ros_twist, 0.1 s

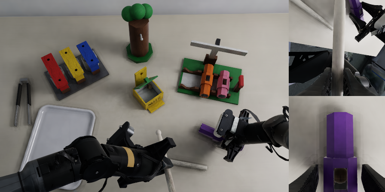R 231 -247 26, 18 36 -91, 90 -44 1, 53. L 109 -45 216, 7 -65 -76, 44 -66 61, 14. Camera -2 1 856, 41 0 -91, 0 -100 0

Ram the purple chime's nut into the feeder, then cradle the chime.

right_twist: {linear: {x: 0.000, y: 0.000, z: 0.000}, angular: {x: 0.00, y: 0.00, z: 0.00}}
right_gripper: {position: 0.051}
left_twist: {linear: {x: 0.000, y: 0.000, z: 0.000}, angular: {x: 0.00, y: 0.00, z: 0.00}}
left_gripper: {position: 0.000}
